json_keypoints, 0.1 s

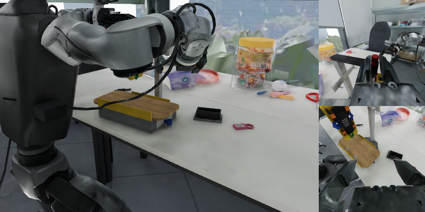R 238 -224 187, 48 61 -63, 77 -64 -3, 85. L 251 -56 306, 36 -93 2, -93 -36 2, 17. Camera -289 -607 359, 71 59 -38, 64 -77 0
{"right": {"points": [180.6, -296.8, 262.9, 197.5, -190.3, 188.6, 278.3, -256.9, 185.3]}, "left": {"points": [207.6, 56.3, 302.9, 233.8, -62.2, 305.8, 268.2, -48.9, 305.3]}}

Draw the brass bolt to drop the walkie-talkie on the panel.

{"right": {"points": [179.9, -300.4, 267.8, 200.5, -199.2, 187.3, 278.5, -269.9, 187.1]}, "left": {"points": [207.5, 61.2, 302.1, 238.3, -55.7, 303.9, 265.0, -45.1, 303.4]}}
